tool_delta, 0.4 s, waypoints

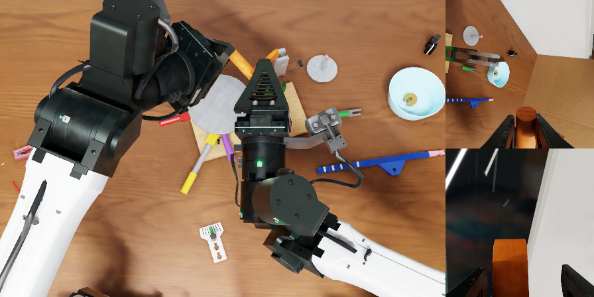R 56 526 290, 4 -17 98, 19 97 16, 49. L 1 514 317, 65 49 58, 41 -87 28, 14. Camera 898, 0 94 33, 100 0 0

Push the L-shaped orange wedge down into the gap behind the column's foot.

R539500461498496472501 L479535571518505576486
